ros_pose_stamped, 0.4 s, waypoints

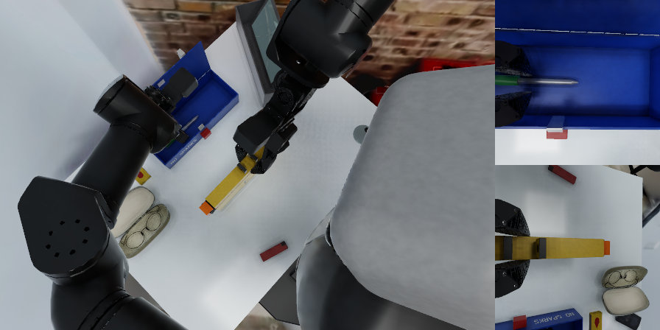R 278 -1 147, 0 51 -86, 100 1 1, 30. L 496 47 20, 0 -17 -99, -100 -1 0, 20. Camera 183 100 854, 13 -14 -98, -72 -69 0
right_pose: {position: {x: 0.2782, y: -0.0009, z: 0.1470}, orientation: {x: -0.679, y: -0.686, z: -0.188, w: 0.184}}
right_gripper: {position: 0.0299}
left_pose: {position: {x: 0.4965, y: 0.0468, z: 0.0197}, orientation: {x: 0.707, y: -0.702, z: 0.058, w: 0.060}}
left_gripper: {position: 0.0202}

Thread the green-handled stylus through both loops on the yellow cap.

right_pose: {position: {x: 0.2784, y: -0.0010, z: 0.1470}, orientation: {x: -0.679, y: -0.685, z: -0.188, w: 0.184}}
right_gripper: {position: 0.0000}
left_pose: {position: {x: 0.4958, y: 0.0518, z: 0.0221}, orientation: {x: 0.705, y: -0.701, z: 0.074, w: 0.075}}
left_gripper: {position: 0.0222}
